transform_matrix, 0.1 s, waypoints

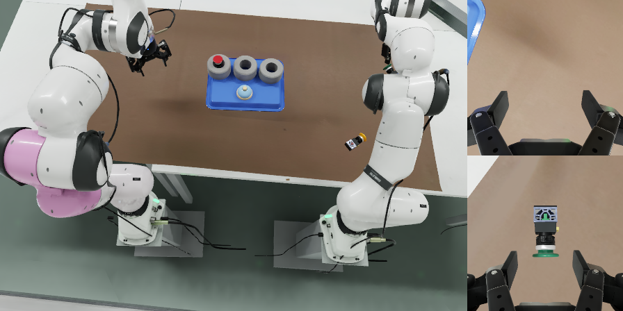R 674 -593 72, -31 -21 -93, -56 83 0, 64. L 432 357 210, 0 0 -100, -55 83 0, 84. Camera -214 19 1117, 35 2 -94, 9 -100 1
right matrix: -0.765 -0.563 -0.314 0.674 -0.521 0.827 -0.212 -0.593 0.379 0.001 -0.926 0.072; gripper: 0.064
left matrix: -0.833 -0.553 -0.003 0.432 -0.553 0.833 0.000 0.357 0.003 0.001 -1.000 0.210; gripper: 0.084

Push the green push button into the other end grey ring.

right matrix: -0.767 -0.559 -0.314 0.674 -0.518 0.829 -0.212 -0.593 0.379 0.000 -0.925 0.072
left matrix: -0.831 -0.556 -0.004 0.434 -0.556 0.831 0.004 0.357 0.001 0.005 -1.000 0.213; gripper: 0.085
